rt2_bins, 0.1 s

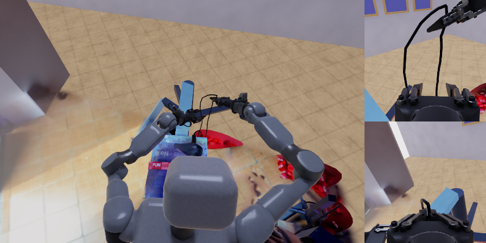R 740 -133 203, 61 67 -42, 60 -74 -30, 5. L 697 -91 104, 57 -71 -42, -78 -63 0, 51. Camera -108 -5 1193, 56 3 -83, 5 -100 0

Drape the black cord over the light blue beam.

0 128 128 128 128 128 128 255 132 120 123 128 128 128 140
